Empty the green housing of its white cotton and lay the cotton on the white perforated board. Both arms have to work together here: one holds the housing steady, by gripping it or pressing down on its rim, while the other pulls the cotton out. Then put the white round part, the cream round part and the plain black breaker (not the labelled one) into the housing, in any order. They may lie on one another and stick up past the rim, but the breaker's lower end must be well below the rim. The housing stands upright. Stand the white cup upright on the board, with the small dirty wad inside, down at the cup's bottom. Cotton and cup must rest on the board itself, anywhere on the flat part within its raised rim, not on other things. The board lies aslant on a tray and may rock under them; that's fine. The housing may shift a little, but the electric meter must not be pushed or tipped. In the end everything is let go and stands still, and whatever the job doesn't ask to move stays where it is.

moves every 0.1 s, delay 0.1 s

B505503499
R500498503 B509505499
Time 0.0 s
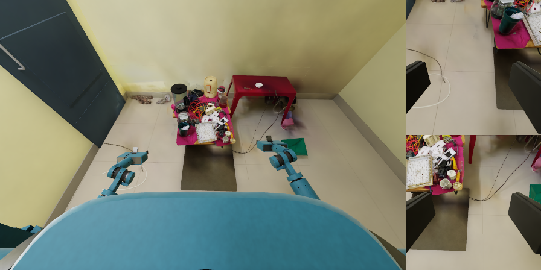C553 R598693382500569573600500500072e604650253 L390703369500568573600501500072e386653238 E500552

R499498503 B513508500
R500498501 B516510500
B516510500
R500499502 B516510500
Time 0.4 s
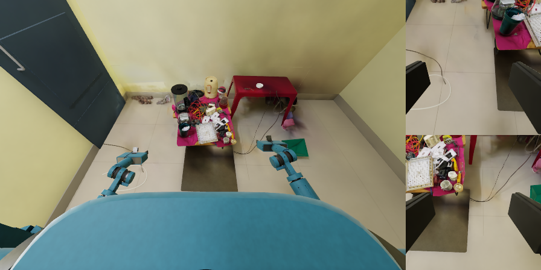C553 R602694380500569573600500500072e610651250 L395705366499568573600501500072e391654235 E500552

B516510499
B516510499
B517510500
B517510500
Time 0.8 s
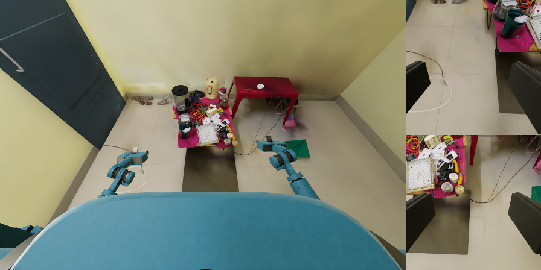C553 R602693382501569572600500499072e608650252 L395703371500568573600501499072e389653240 E500552

B517510499
B516510499
B516510499
B516510500
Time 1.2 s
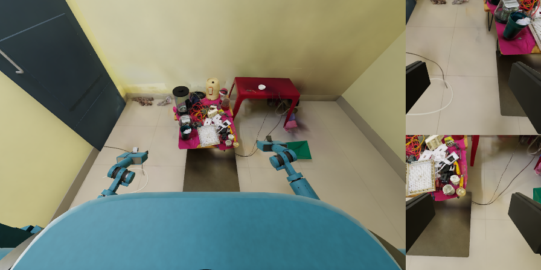C553 R602695384499569572600500502072e611652254 L394705367498568573600501501072e392655236 E500552

B516510500
B517510499
B517510499
B517510500
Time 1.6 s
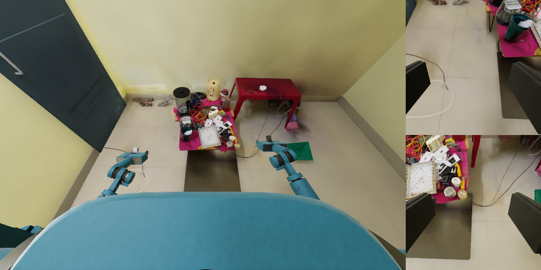C553 R603696382500569572600500500072e610652252 L396706368500568573600501500072e391655237 E500552

B516510500
B516511500
B516511499
B516510499
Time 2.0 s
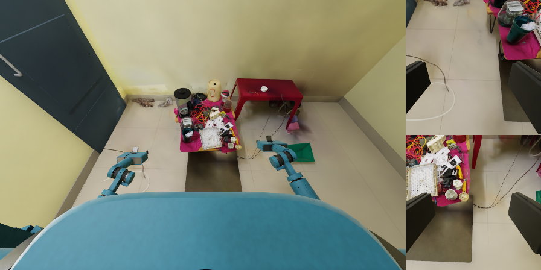C554 R603697383499569572600500501072e611654253 L395707367499568573600501501072e393656236 E500552

B517510500
B517510500
B517510499
B516510499
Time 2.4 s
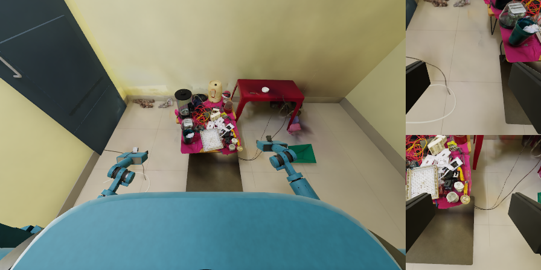C554 R600696382500569572600500501072e607652251 L393706368499568573600501500072e389655236 E500552

B516510499
B516510500
B516510500
B517510500
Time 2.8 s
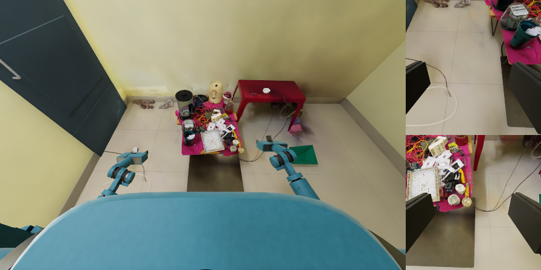C553 R601694384499569572600500501072e609651254 L394705368499568573600501500072e390654237 E500552

B517510500
B517510499
B516511499
B516511500
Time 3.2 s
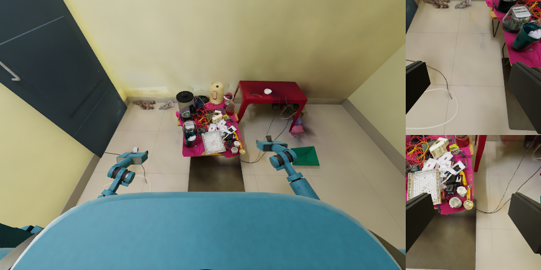C553 R598692383500569572600500500072e605649253 L391702369499568573600501500072e387652238 E500552

B516511500
B516510499
B517510499
B517510499
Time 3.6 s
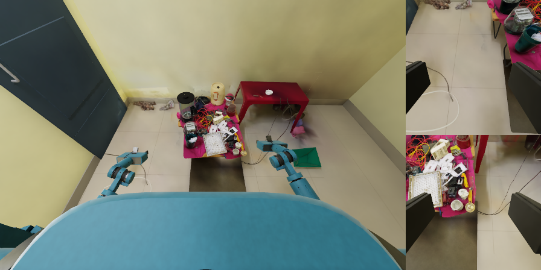C553 R603697382499569572600500501072e611654252 L396707367499568573600501500072e393656235 E500552

B517510500
B517510500
B516510499
B516510499
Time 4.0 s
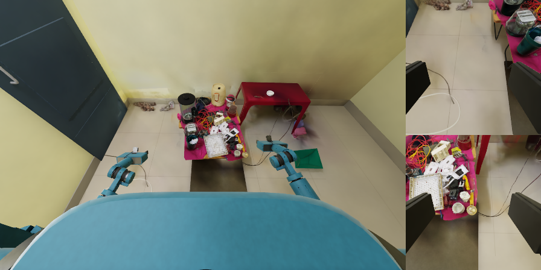C554 R601699381499569572600500502072e609655251 L393709364499568573600501501072e391658233 E500552

B516510500
B516510500
B516510499
B516510499
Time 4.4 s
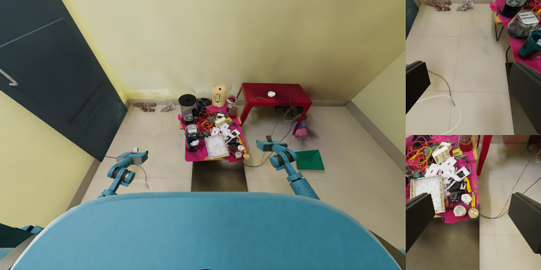C553 R605695379500569572600500501072e612652249 L397705365499568573600501500072e393655234 E500552

B517510500
B517510500
B517510499
B517510499
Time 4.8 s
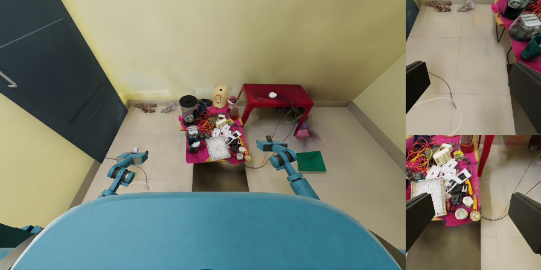C554 R600695381501569572600500499072e606652250 L393705370500568573600501498072e387655238 E500552

B516510500
B516510500
B516510499
B516510499
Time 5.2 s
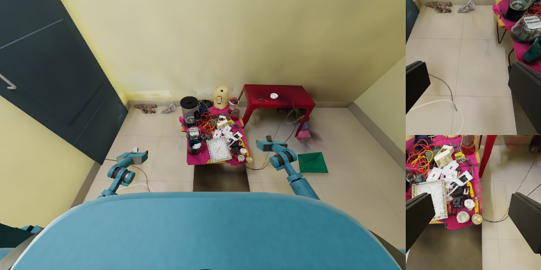C553 R606698384499569572600500501072e614654254 L399708368499568573600501501072e396657237 E500552

B516511500
B517511500
B517510499
B517510499
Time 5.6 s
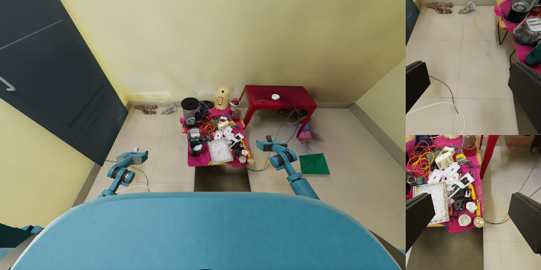C553 R603692385500569572600500501072e610649255 L396702370499568573600501500072e392651239 E500552

B517510500
B516510500
B516510499
B516510499
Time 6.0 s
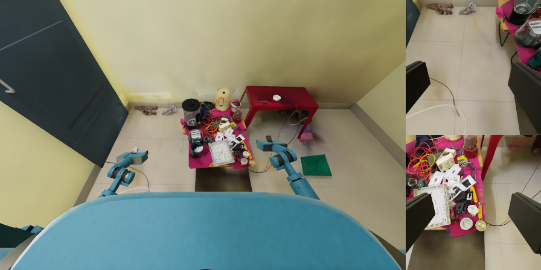C553 R602694383500569572600500501072e610651253 L394704368499568573600501500072e391654237 E500552

B516510500
B516510500
B516510500
B516510499
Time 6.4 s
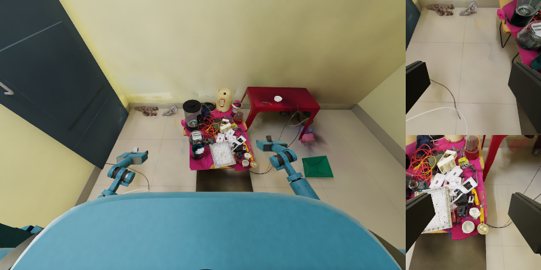C552 R603691388499569572600500501072e611648258 L396701372499568573600501501072e393651241 E500552

B517510499
B517510500
B517510500
B517511499
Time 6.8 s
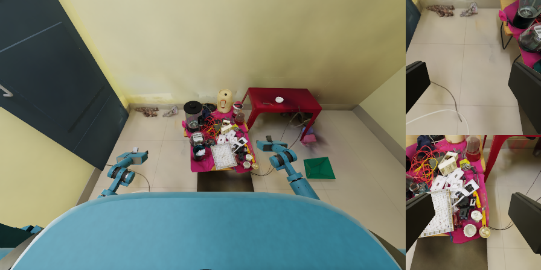C553 R600696383500569572600500501072e608652253 L393706369499568573600501500072e389655238 E500552

B516511499
B516511499
B516510500
B516510500
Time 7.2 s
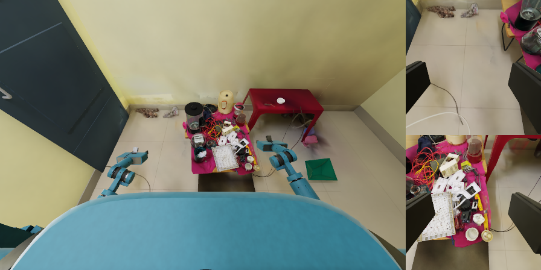C552 R601694385500569572600500500072e608650255 L394704372500568573600501499072e389653241 E500552

B516510500
B517510499
B517510499
B517510500
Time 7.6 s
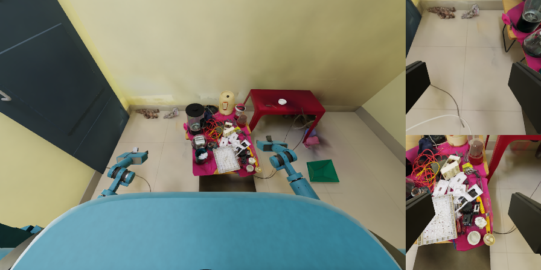C554 R603696379500569572600500500072e609652249 L395706367500568573600501499072e390655236 E500552

B517510500
B516510499
B516510499
B516510500
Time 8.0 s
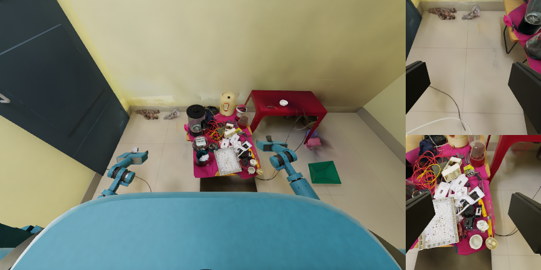C553 R604697380500569572600500500072e611653250 L397707366500568573600501500072e392656235 E500552

B516510500
B516510499
B517510499
B517510500
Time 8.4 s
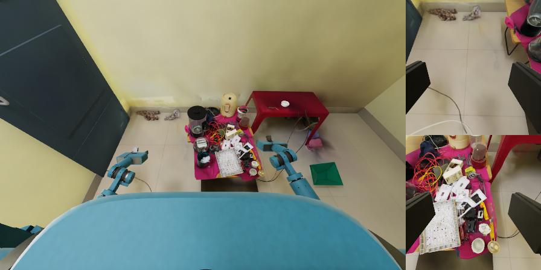C553 R600695384500569572600500500072e606652254 L392706371500568573600501499072e387655240 E500552

B517510500
B516510500
B516511500
B516510499
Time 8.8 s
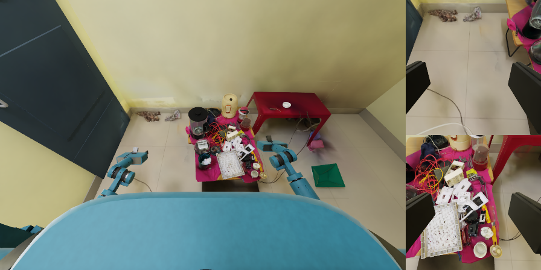C553 R599694388499569572600500502072e608651258 L392704372499568573600501501072e390653241 E500552

B516510499
B517510499
B517510499
B517510500
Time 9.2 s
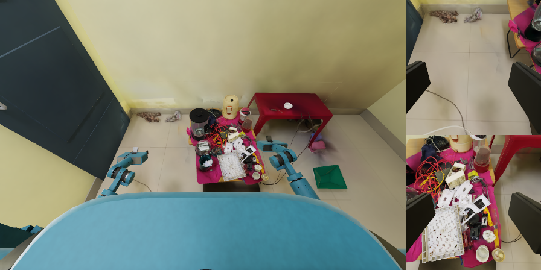C553 R599693383500569572600500500072e606649253 L392703370500568573600501499072e387652239 E500552

B516510500
B516510500
B516511500
B516511499
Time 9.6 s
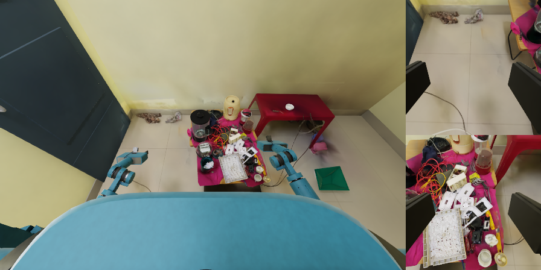C553 R600695378501569572600500499072e605652248 L392705367500568573600501498072e386654236 E500552

B517511499
B517510499
B517510500
B516510500
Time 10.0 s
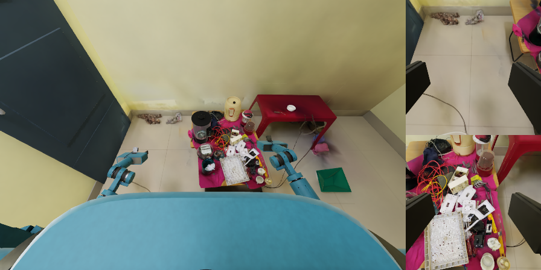C553 R602695383499569572600500501072e610651253 L395705368499568573600501500072e392654236 E500552

B516510499
B516510499
B516510500
B517510500
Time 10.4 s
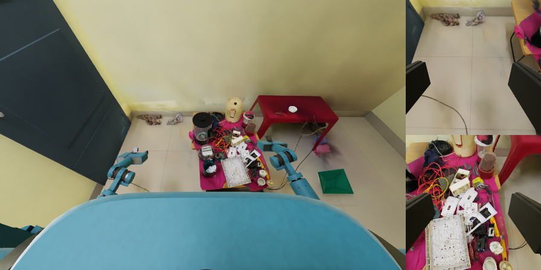C554 R601695384500569572600500501072e608652254 L394705369499568573600501500072e390654238 E500552

B517510499
B517510499
B516510500
B516510500
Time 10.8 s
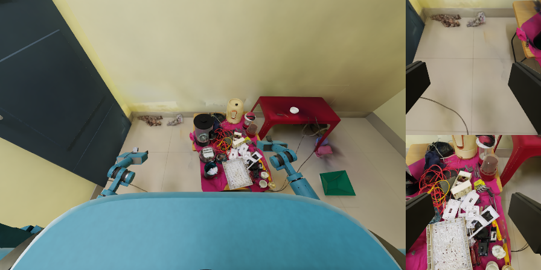C554 R601697381499569572600500501072e609653251 L394707366499568573600501500072e390656234 E500552

B516510500
B516510499
B517510499
B517510499
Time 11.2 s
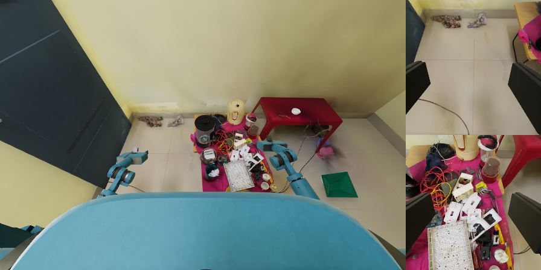C553 R602694384500569572600500501072e609650254 L395704370499568573600501500072e391653238 E500552

B517510500
B516511500
B516511499
B516511499
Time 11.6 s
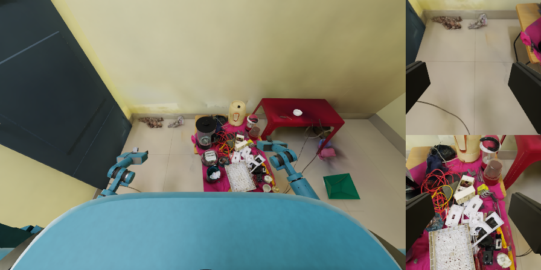C552 R601696386499569572600500501072e609653256 L394707371499568573600501500072e391656240 E500552

B512508500
B508505500
hold
hold
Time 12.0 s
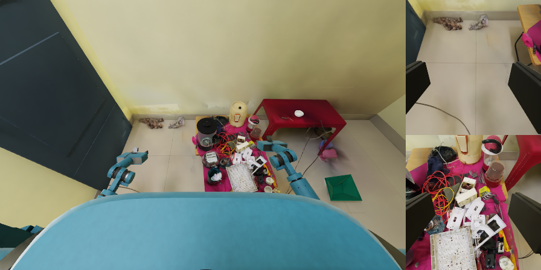C554 R603697382500569572600500501072e611653252 L396707367499568573600501500072e393656236 E500552

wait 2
L506503501500501500500e501500502
L523511504499505499500e504500506
L546520506498509497500e508501513
L566527507497513496500e511501518
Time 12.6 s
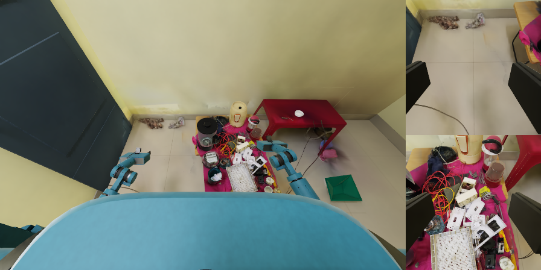C554 R603697382500569572600500501072e611653252 L406712368505570572600499494072e394656239 E500552

L582532506497517496500e514500524
L596533502497520496500e517499528
L602534495497522496500e519498531
L605533488497523497500e521496533
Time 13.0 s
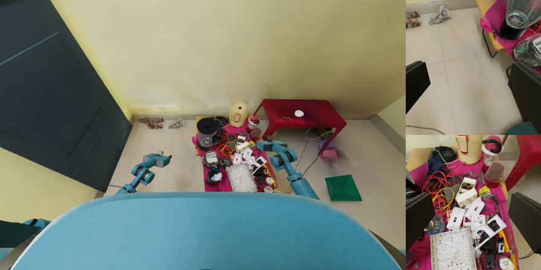C554 R603697382500569572600500501072e611653252 L446727368530572563593492465072e401656250 E500552

L602529483498523498500e523494535
L591527478499522500500e523492534
L579524476500521501500e523490533
L568522475501521502500e523489532
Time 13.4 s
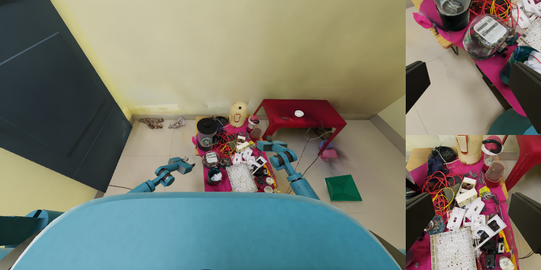C554 R603697382500569572600500501072e611653252 L486739359550572548576490436072e410653263 E500552

L553519478502519503500e522488529
L538515483503516504500e520488525
L527512488503513504500e516489521
L517510491503510504500e514490517
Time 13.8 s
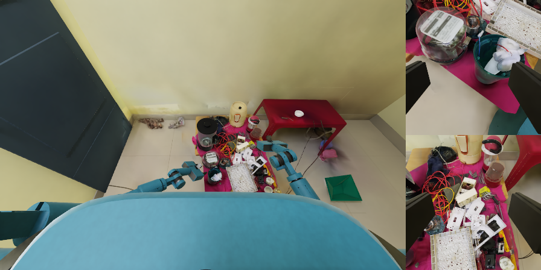C553 R603697382500569572600500501072e611653252 L503747350556574537558496419072e418648274 E500552

L509508495503507503500e510493512
L505505498502504502500e506495507
L502502499e503498503
hold
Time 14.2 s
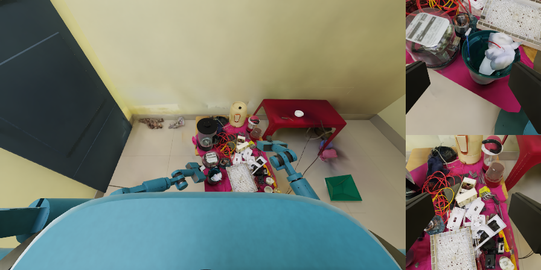C553 R603697382500569572600500501072e611653252 L506749349557575535552501415072e422646278 E500552

hold
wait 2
R496502500499500501500e499500501
R487508499498501504500e497500503
R475516498496502508500e494499506
